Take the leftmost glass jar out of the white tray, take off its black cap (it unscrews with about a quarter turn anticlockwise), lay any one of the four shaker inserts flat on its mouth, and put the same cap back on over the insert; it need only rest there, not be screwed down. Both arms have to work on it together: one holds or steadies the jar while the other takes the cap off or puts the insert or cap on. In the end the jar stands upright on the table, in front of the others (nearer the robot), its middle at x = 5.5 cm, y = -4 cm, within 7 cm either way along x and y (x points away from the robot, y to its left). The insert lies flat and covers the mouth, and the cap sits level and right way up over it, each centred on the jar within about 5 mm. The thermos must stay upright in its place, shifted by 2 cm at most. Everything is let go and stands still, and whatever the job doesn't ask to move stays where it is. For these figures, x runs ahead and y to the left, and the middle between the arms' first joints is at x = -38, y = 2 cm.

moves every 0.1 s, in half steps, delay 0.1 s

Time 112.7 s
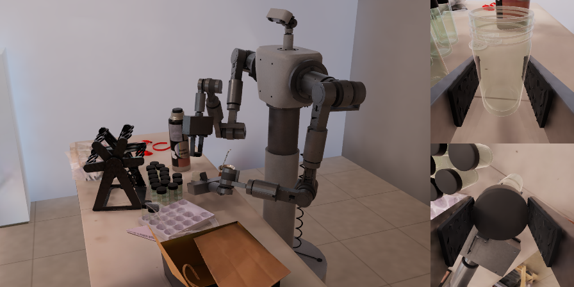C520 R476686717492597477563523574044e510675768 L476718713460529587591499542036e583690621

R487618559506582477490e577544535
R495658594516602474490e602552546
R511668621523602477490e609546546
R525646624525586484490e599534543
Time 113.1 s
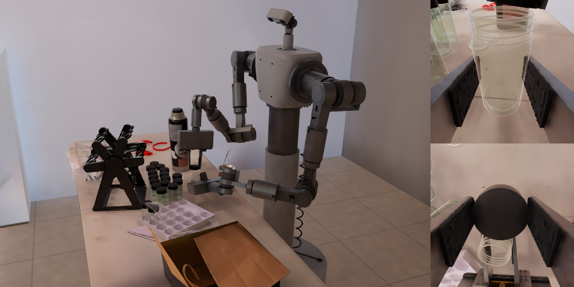C520 R473712732495599488597507524045e524682774 L476718713460529587591499542036e583690621

R525594590518554492490e566520529
R512538538508520496490e527508512
R502508507
hold
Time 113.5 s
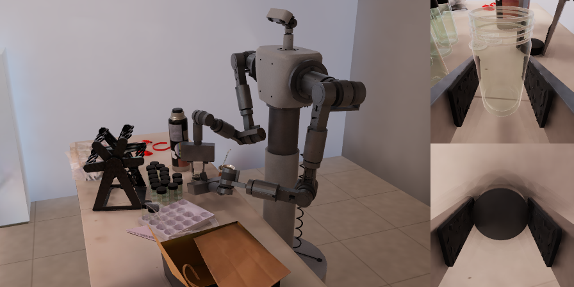C520 R477729747500600500600500491045e536686779 L476718713460529587591499542036e583690621

hold
hold
R500500500500500500517
R500500500500500500517
R500500500500500500507
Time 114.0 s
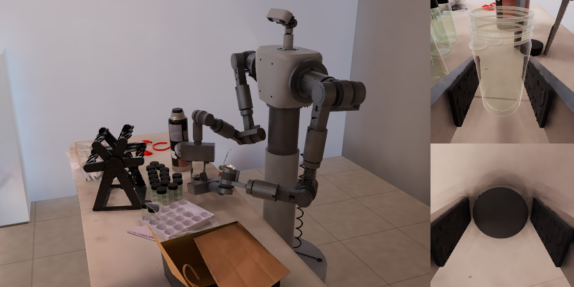C520 R477729747500600500600500491061e536686779 L476718713460529587591499542036e583690621

hold
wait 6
R499494496504502495500e477494492
R496480488511510483500e435482478
R493472489511512481500e427478473
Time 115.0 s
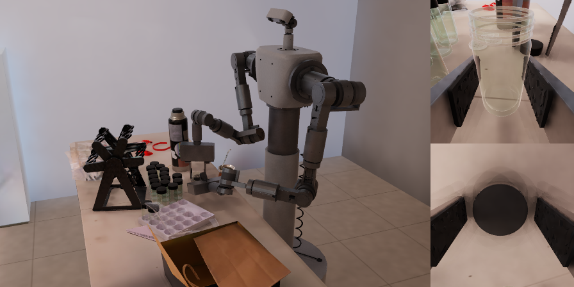C520 R477727746506600503599495487061e532685778 L476718713460529587591499542036e583690621

R491482495505504491500e461486486
R496494499
hold
hold
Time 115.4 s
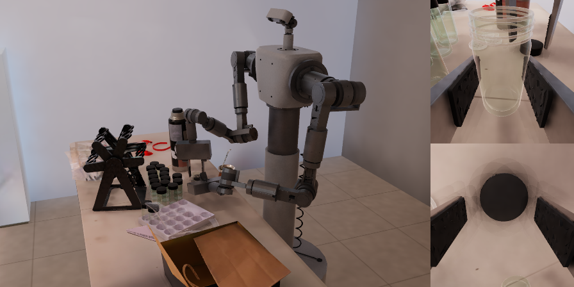C520 R476724745509599505599492485061e524682775 L476718713460529587591499542036e583690621

hold
R467500492501514504500e481494495
R389494477499544515500e437476486
R331484466492562521500e406462478
R359480472492550516500e421464484
R436488487495522507500e462482493
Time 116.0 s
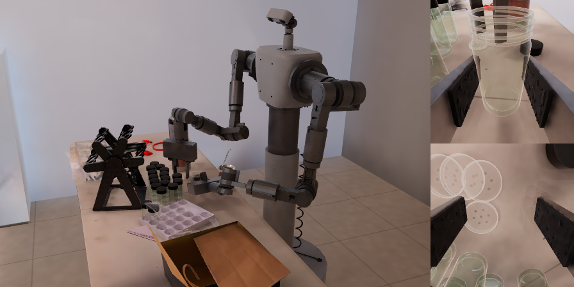C520 R450722740499600500587501452061e513678773 L476718713460529587591499542036e583690621

R486496497
hold
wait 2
R504516499e510504502
R510546497e527510501
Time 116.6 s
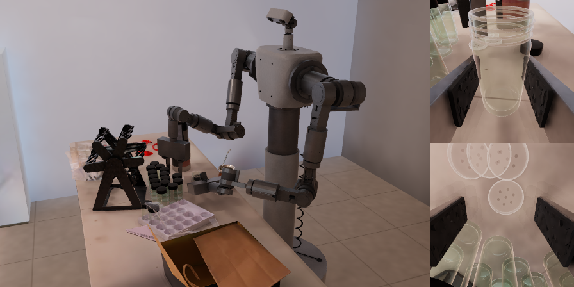C520 R448723739499600499587501450061e511677772 L476718713460529587591499542036e583690621

R511554498e530512500
R509528499e516506502
R503506499
hold
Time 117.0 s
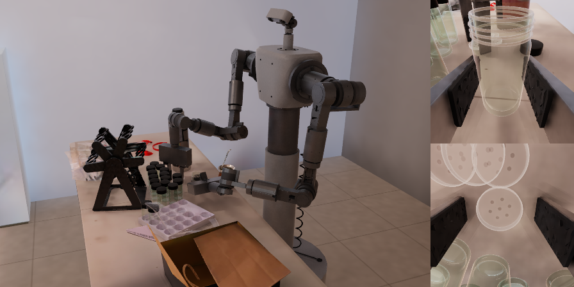C520 R450730739499600500587500450061e514678772 L476718713460529587591499542036e583690621

hold
hold
R500500500500500500469
R500500500500500500469
R500500500500500500486
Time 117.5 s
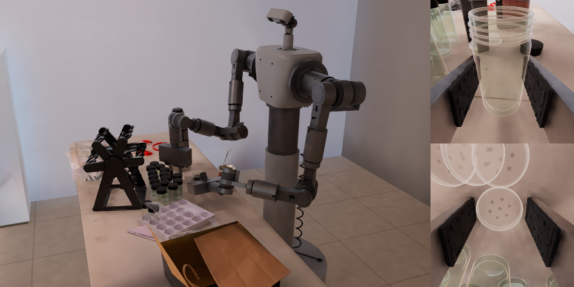C520 R450730739499600499587500450040e514678772 L476718713460529587591499542036e583690621

R500500500500500500494
R500500500500500500494
R500500500500500500494
R500500500500500500504
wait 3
R506482483500496500500e493496495
R523440444496486499500e476486489
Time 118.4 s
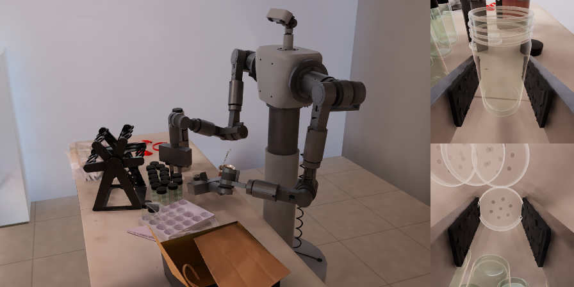C520 R450729738499600500587500450036e513677772 L476718713460529587591499542036e583690621

R545396412494474500500e458476480
R560378411497468501500e451468476
R564394436504468501500e454468475
R544432467506476502500e470476483
